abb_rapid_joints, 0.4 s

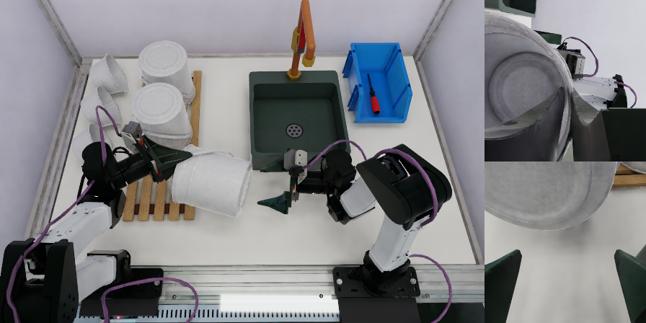R joints 26 103 18 77 -59 -9, 226 -41 90, 9 99 -8, 99 -9 4, 86. L joints -2 64 16 39 54 -87, 252 141 206, 56 -83 -8, 10 -3 99, 4. Camera -171 1 943, 48 1 -88, 0 -100 -1
T_ROB_R: MoveAbsJ [25.6,102.9,17.6,77.3,-58.8,-8.8], vmax, fine, tool0;
T_ROB_R: g_MoveTo 86.2;
T_ROB_L: MoveAbsJ [-2.1,64.0,16.2,39.3,53.9,-86.9], vmax, fine, tool0;
T_ROB_L: g_MoveTo 4.2;

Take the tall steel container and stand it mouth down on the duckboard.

T_ROB_R: MoveAbsJ [34.5,114.9,23.1,83.5,-49.3,-5.4], vmax, fine, tool0;
T_ROB_R: g_MoveTo 86.9;
T_ROB_L: MoveAbsJ [6.9,76.6,14.1,51.1,60.0,-104.8], vmax, fine, tool0;
T_ROB_L: g_MoveTo 0.0;
